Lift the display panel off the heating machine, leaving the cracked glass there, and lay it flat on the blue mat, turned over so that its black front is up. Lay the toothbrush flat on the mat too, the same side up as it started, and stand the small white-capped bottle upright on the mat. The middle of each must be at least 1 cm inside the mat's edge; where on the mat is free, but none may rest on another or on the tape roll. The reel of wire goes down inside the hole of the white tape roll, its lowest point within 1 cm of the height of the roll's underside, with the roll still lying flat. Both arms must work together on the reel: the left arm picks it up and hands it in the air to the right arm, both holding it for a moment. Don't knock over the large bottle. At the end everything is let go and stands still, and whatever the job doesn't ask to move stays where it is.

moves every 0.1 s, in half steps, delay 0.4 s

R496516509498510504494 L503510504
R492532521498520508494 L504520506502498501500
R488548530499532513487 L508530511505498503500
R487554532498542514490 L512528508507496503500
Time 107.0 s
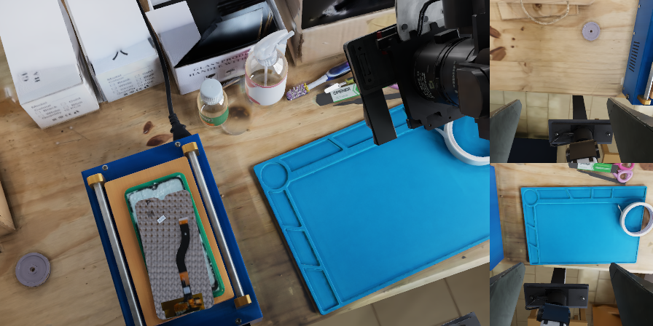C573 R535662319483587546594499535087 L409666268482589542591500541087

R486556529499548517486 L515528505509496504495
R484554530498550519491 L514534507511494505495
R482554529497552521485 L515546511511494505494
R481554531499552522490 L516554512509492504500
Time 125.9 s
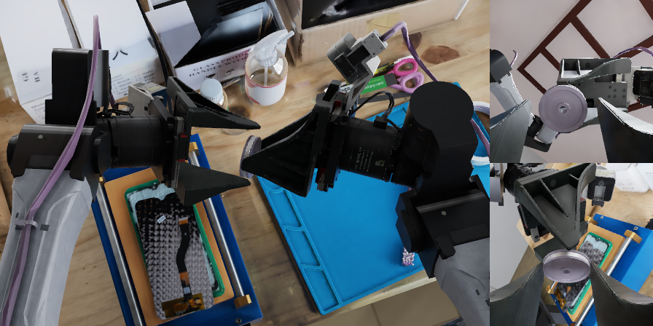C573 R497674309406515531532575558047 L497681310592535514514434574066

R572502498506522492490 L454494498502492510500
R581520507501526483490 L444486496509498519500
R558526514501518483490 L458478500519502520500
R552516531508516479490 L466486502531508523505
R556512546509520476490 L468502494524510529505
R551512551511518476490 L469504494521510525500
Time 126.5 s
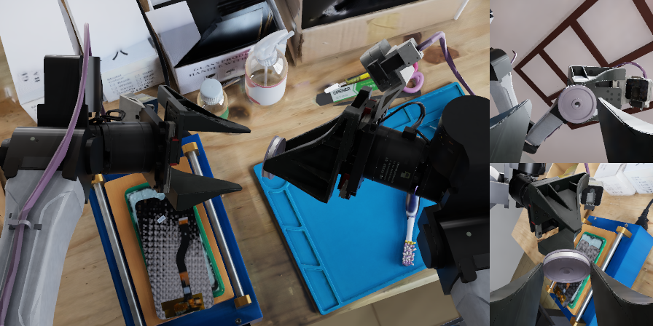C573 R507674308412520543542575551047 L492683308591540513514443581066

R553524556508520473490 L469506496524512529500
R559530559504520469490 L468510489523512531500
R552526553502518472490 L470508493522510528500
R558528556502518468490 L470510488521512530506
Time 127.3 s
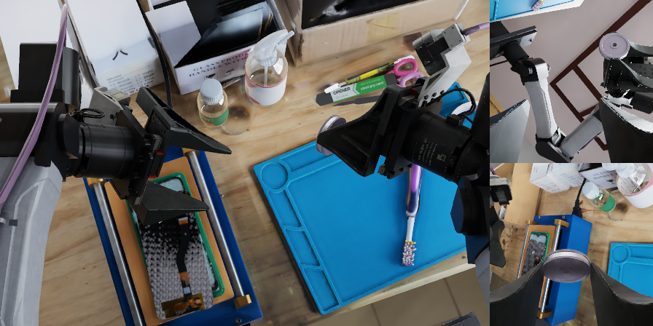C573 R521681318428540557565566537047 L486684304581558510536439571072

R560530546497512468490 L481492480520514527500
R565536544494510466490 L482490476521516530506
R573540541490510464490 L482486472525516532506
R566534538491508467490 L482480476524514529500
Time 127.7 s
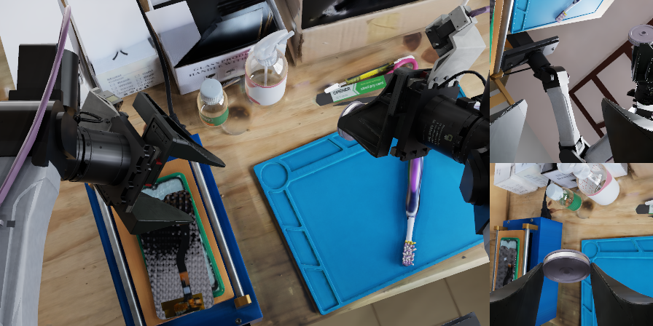C573 R530687325441554560578556527047 L482689301571570507549444567076

R571536533489506466490 L482482472521514530500
R576538531488504464490 L481494469519516531500
R570534531490502469490 L482496472516514527500
R572540525487500467490 L481498469515516529505
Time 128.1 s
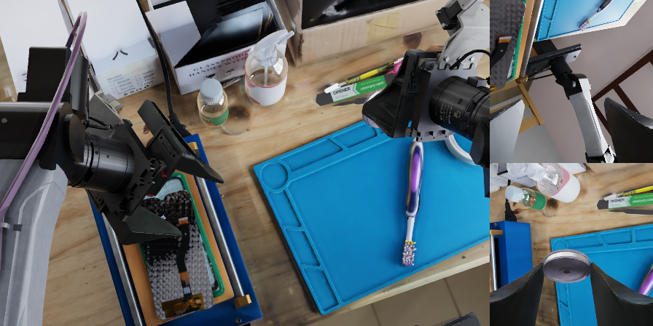C573 R539693331454566559588545518047 L480691297562578505561448560082

R579542524483500466490 L480500466516516532505
R571536522485500471490 L482500467513514528500
R574542517481498469490 L481500469515514529500
R580544513480496468490 L479502470516516532500
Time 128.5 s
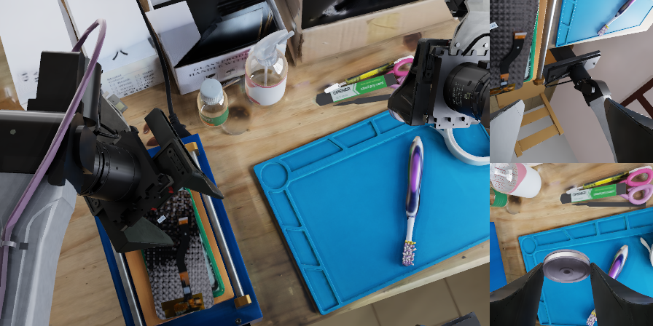C573 R548698334466577554594533512047 L479692294552585505571454553084

R571540514482496472490 L481500475515514529500
R574546508478494472490 L480502477517516530500
R577548505476492471490 L477506478516516532500
R570542506479492475490 L479502479513514528500
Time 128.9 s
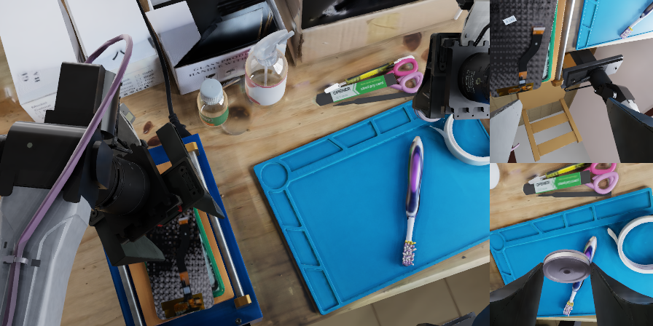C573 R557703337477586546597522509047 L478695290542591503579462548086

R569548499476490476490 L478504481515514529500
R565548498477490478490 L479504484515514529500
R563550497477490478490 L479504484516514527500
R548538496483492485490 L480496491515510520500
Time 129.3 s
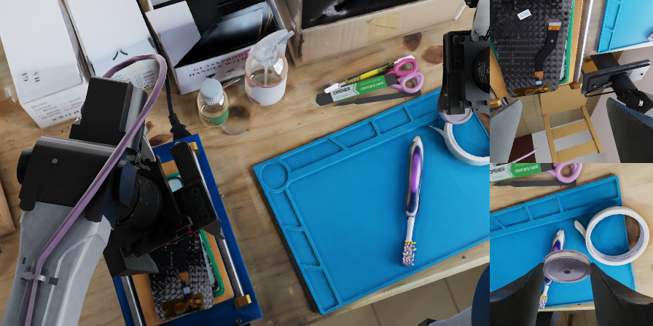C573 R568711338489594533599508508047 L477698285528596503588473538086

R537534496484492488490 L481494493512508517500
R529532498485492489490 L484494497512508517500
R526536497485492491490 L486496496512508517500
R522536495486492493490 L486494496511508514500
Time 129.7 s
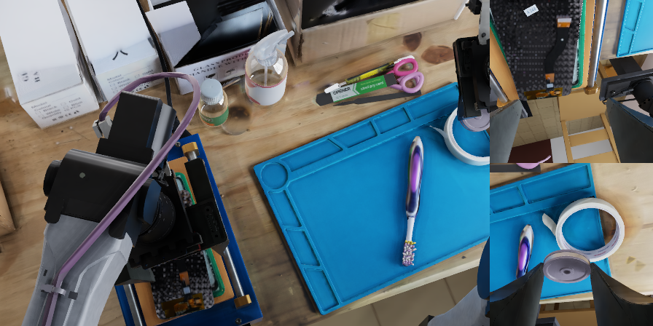C573 R576718337498597522599500511047 L476701283517598504593483532086

R520530496487494494490 L486492498512506512500
R519526498489494495490 L486490498513506510500
R517526497489494495490 L488490497511506510500
R517528497489494495490 L488488497511506510500
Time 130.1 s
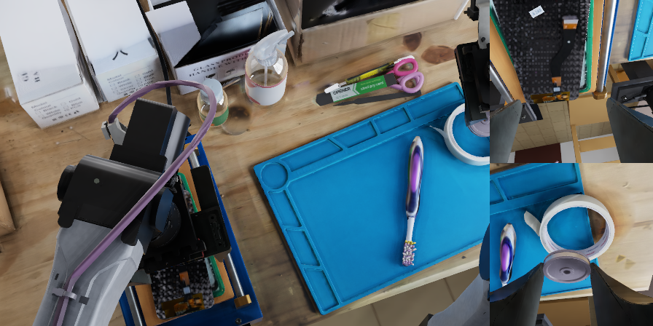C573 R579721337502599516599496514047 L476703282511599504595488528086

R515528496489496495490 L489488499511504510500
R512522497491496496490 L489486499510504507500
R509516500494496499490 L489484499511502505500
R508512502 L489482499509502504500
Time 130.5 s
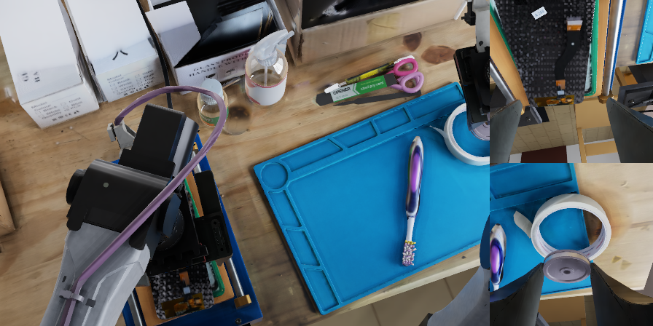C573 R580724337504599513599494516047 L475705282507600505596492526086

R506512501 L489482499509502504500
R505514498 L491482500510502502500
R505514498 L494484499508502502500
R504512497 L496490500
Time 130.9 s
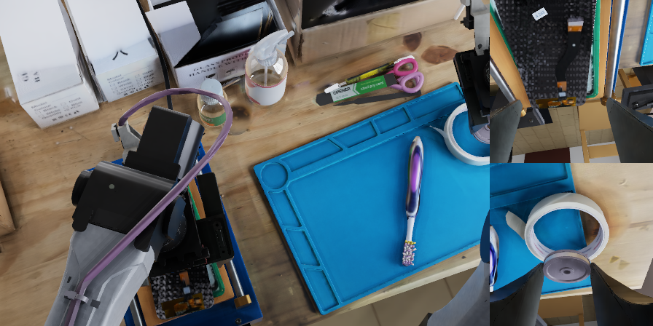C573 R581725336506599511598493516047 L475705282505600505597493525086

R503506499
hold
hold
hold
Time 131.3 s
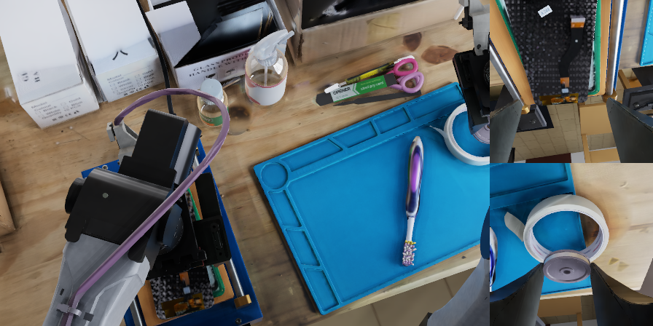C573 R581727336505599509598493518047 L474702282505599510597493524086

hold
hold
R500518500495500502490 L500520500493498501500
R500532500490500502490 L497536501489498504500
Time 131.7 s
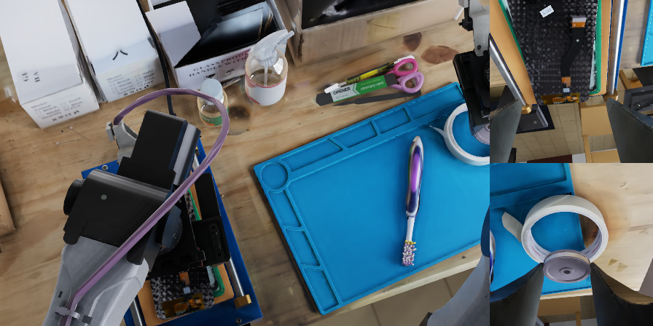C573 R582727336505599509598493518047 L474702282504599510597493524086

R498542499488500503490 L497546501485498504500
R497536496490500502490 L497550501482498505500
R498526499493500501490 L497546501484498506500
R499518502 L497538501488498503500
R498518504497500501490 L497534501489498504500
R498518504496500500490 L497534501488498503500
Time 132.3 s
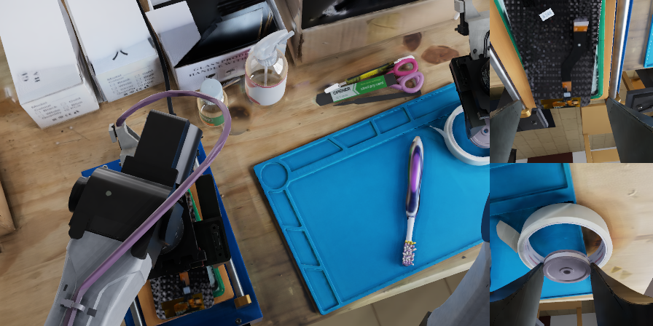C573 R582733336503600503598496519047 L474706282503600506597496524086

R498518504 L497534501488498503500
R498518504497500501490 L496534500488498503500
R498512504 L497528501490498502500
R498508504 L498522499492498503500
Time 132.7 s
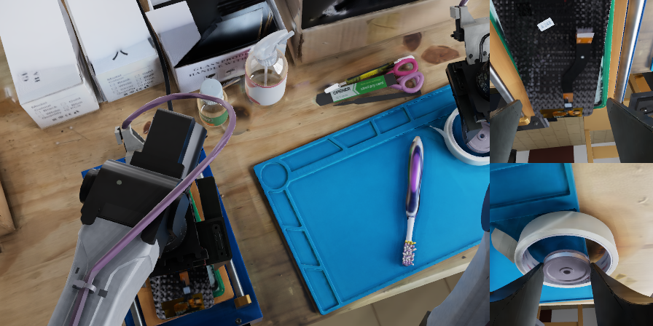C573 R582736336502600500598498519047 L474710282502600502597498524086

R498502504 L498518499493498501500
R500500504 L498518499495498502500
R497500505 L498518499495498502500
R499500506 L498516499493498501500
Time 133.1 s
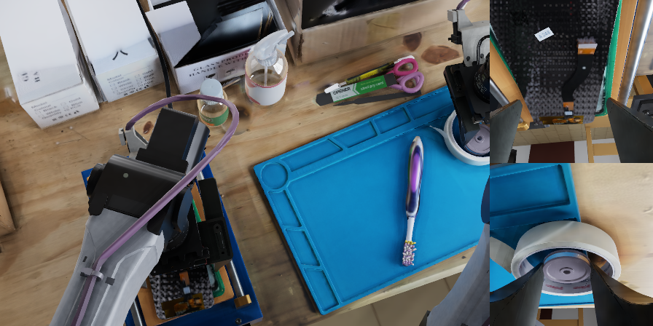C573 R582738336502600498598499519047 L474712281501600499597499524086

R498500504 L498514499495498502500
L497512501
L498512499
R498500499500502500514 L498512499495498502476
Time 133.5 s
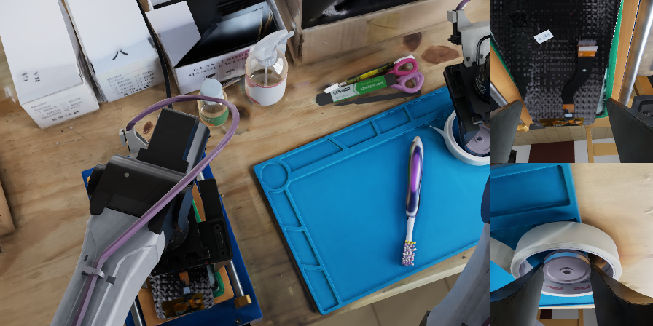C573 R582738336502600498598499519047 L474713281501600499597499524086

R500500500498502499507 L498512499495498502476
L494512499496500505484
L494512499496500505486
L494512499496500505486
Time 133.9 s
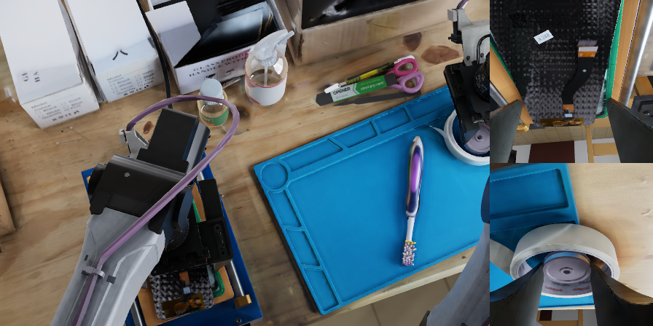C573 R582738336502600499598498519049 L474713282502600499597498525079

L494512499496500505486
L496512500
L494512499
L494512499
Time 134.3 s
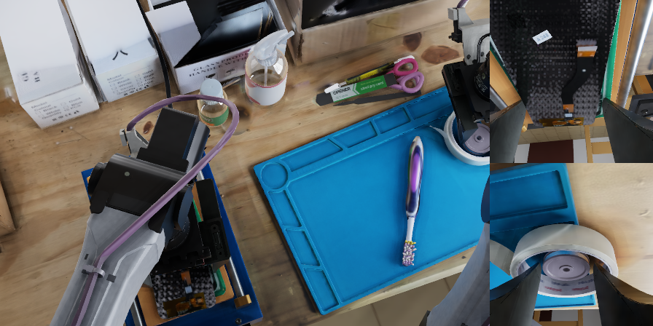C573 R582738337502600499598498519053 L474713281502600499597498525077

L494512499
L494512499
L494512499
L494512499
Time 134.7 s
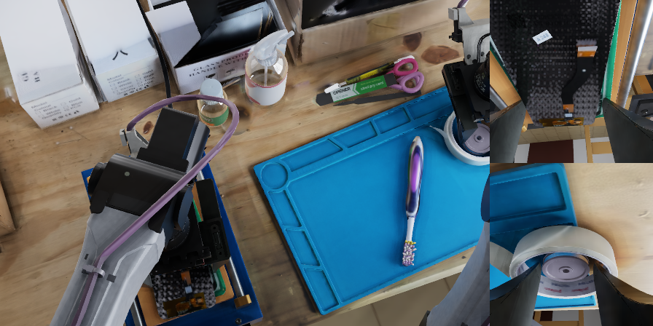C573 R582738337502600499598498518053 L474713281502600499597498525077

L494512499
L494512499
L496512500
L494512499
L494512499
L494512499
L494512499
L494512499496500505514
L494512499496500505508
L494512499496500505506
L497512501
L497512501
L497512501
L497512501
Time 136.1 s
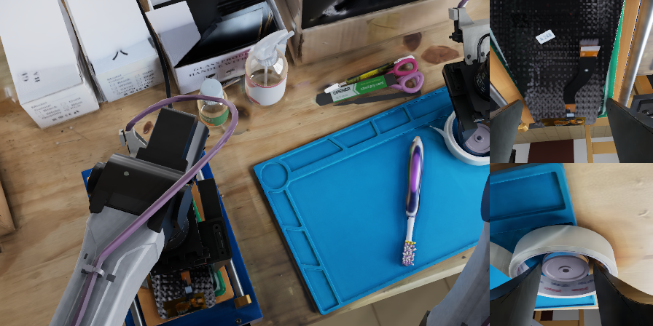C573 R582738337502600499598498518053 L474713281502600498597499525085

L497512501
L497512501
L497512501
L497512501
L497512501
L497512501
L497512501
L497512501
L497512501
L497512501
L497512501
L497512501
L497502501
L497494501
L497494501
L498494504
L498496504
L498496504
L498496504
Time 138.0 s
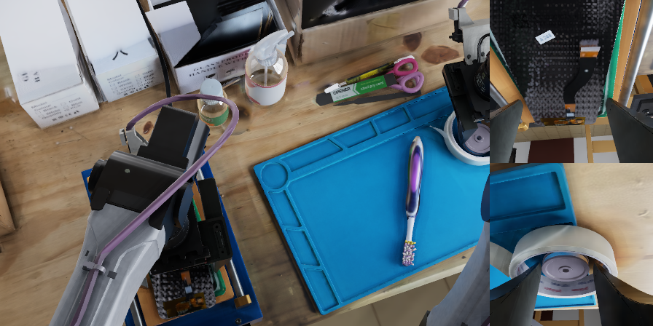C573 R582738337502600499598498518053 L474713281501600497597500525085

L498496504
L498496504
L498496504
L496496503
L498496504
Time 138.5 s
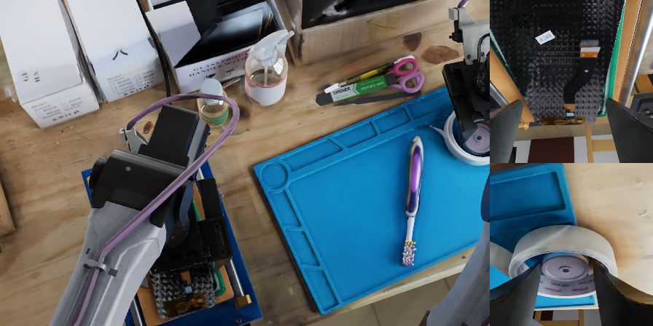C573 R582738337502600499598498518053 L474713281501600496597500525085

L498496504
L499496502
hold
hold
hold
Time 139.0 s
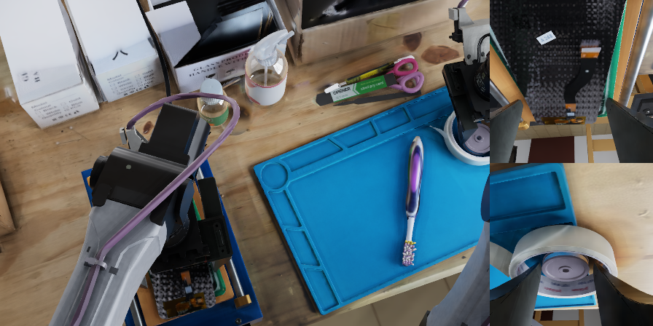C573 R582738337502600499598498518053 L473713281500600496597501525085

hold
L500494500
L500496500
L502496501
L502496501
L502496501
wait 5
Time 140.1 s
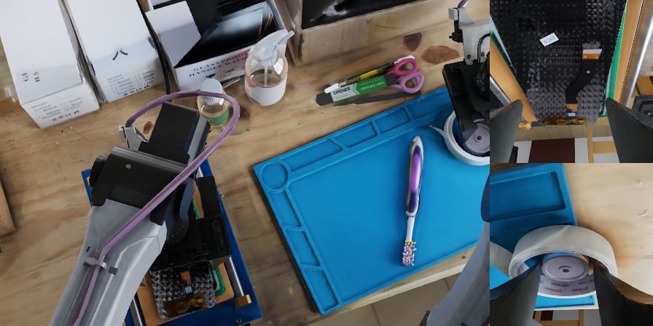C573 R582738337502600499598498518053 L473712282499600497597501525085

hold
L503498499501500498478
L503498499501500498478
L499500497500500500487
L499500497500500500491
L499500497500500500491
L499500497500500500491
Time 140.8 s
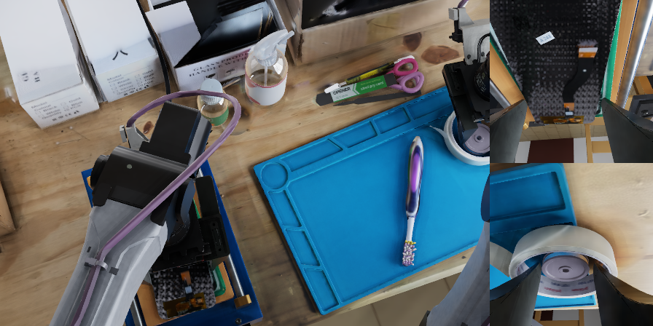C573 R582738337502600499598498518053 L474712282500600497597501525072

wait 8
R500484500504500500500 L499480497505500498490
R500466500510500498500 L500460500513500495490
R499442502518500495500 L505446504520496485490
R499418502523500493500 L510434507525494474490
R487400499527504504500 L520446509524490467490
R477400493524508516500 L533472514518488462490
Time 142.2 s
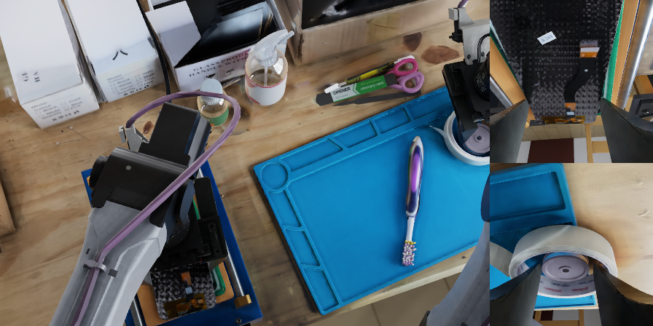C573 R582738337502600499598498518053 L474711282500600498597500525072

R472424494519508520500 L533490509509490467490
R459430503520510527508 L537492506507488466490
R444424511523512531508 L540488510512486461490
R441422512524510529505 L537484511511488463490
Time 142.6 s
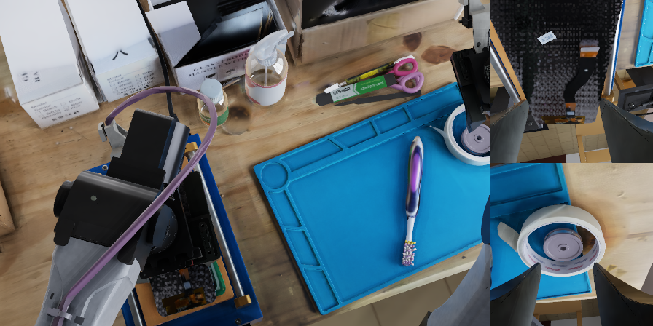C573 R581725337503600509598496517053 L475702283512598514595485527072

R431420514525512532505 L538482509509488462490
R422420510525512536505 L541484512510488460490
R423430508521510534500 L535484510508488464490
R415430507520508538506 L536482508507488461490
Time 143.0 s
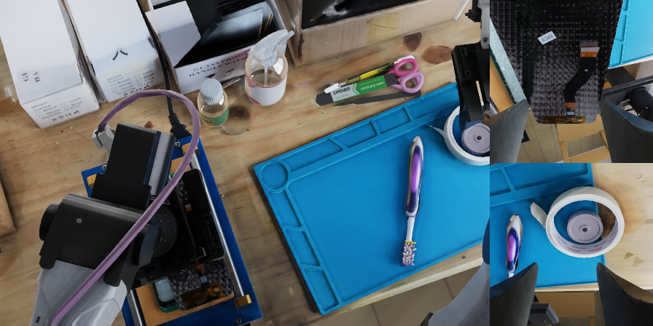C573 R576718336491599513599507512060 L479701284526594521590468530072

R406430502516506541505 L538478513508488460490
R411436500513506537500 L535480510506488463490
R409432497513506539505 L535478510507488461490
R405430495512506541505 L534476512508488460490
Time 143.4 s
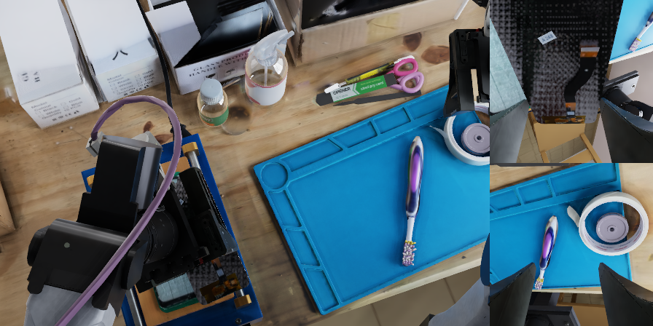C573 R568710337478595522598521507067 L484700287539587529582452532072

R413434492511504538500 L531476510506490463490
R408436488509502542506 L529474509505490461490
R405436482506502545506 L530472512508490460490
R410444480503500541500 L524474509504490462490
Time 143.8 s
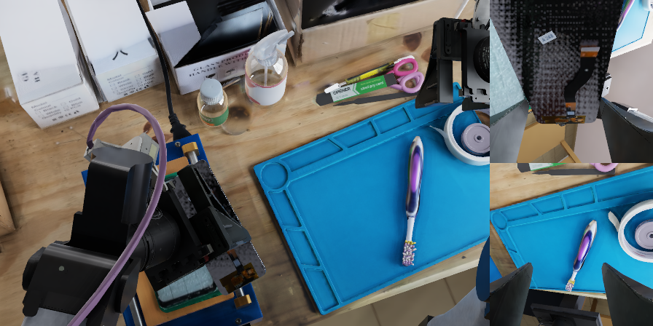C573 R557703337464590526593536505074 L489698289551577539571437532072

R406446474500498542505 L524470509504490462490
R404446470497498545505 L524468511505490461490
R412450470496498542500 L520470509504492464490
R413446468496496542500 L516470508502492463490
